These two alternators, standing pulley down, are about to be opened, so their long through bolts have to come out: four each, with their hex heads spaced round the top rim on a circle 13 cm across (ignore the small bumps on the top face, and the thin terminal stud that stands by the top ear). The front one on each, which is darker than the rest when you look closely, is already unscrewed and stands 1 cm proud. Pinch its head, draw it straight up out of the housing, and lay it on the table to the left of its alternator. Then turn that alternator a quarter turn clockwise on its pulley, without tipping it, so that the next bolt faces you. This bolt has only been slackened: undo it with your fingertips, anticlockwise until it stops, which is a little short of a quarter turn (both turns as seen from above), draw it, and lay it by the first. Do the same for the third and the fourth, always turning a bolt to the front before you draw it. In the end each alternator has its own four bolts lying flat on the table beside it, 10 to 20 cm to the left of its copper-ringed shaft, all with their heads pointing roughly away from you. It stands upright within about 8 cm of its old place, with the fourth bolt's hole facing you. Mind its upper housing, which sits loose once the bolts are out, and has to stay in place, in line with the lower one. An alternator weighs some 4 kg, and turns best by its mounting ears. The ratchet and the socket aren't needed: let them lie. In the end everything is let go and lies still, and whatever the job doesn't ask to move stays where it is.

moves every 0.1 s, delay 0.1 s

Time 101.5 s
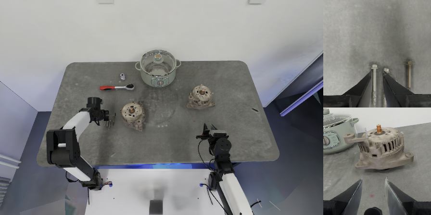C560 R569709353490527596598518506018 L423736372501591542600498503013

R498493538498502493500 L495471479510500500509
R498494536498501493500 L495471480511499500505
R499495536498501493500 L495473479511499501518
R499497537497501493500 L494474476512499502518
R499497536497501493500 L494474476511499502510
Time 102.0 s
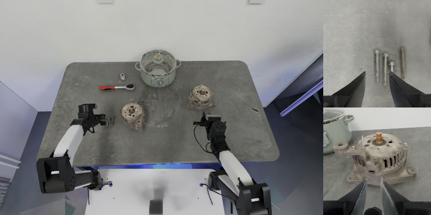C560 R568709370494534594600508503016 L421724361500582557600498503038

R499498529497501494500 L494475477510498502500
R499499522498501495500 L495478478509498502500
R499501516498501496500 L496481481508499502500
R500502513498500497500 L496484484507499502500
R500501509 L497489490505499501500
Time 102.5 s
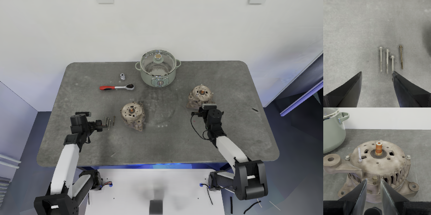C560 R568708380497537593600502502016 L420714351497573568600500504039

R500501504 L497491492504499501500
L497491493504500500500
L497490493504500500500
L498491493503500501500
L498492494503499501500
